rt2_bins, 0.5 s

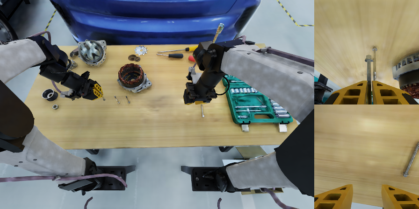R 284 -139 91, -8 13 -99, 8 -99 -14, 30. L 311 249 97, -4 -53 -85, 100 -1 -5, 4. Camera 59 5 557, 41 0 -91, 1 -100 0

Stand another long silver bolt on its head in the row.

0 128 89 115 106 168 105 170 128 126 101 121 130 128 255
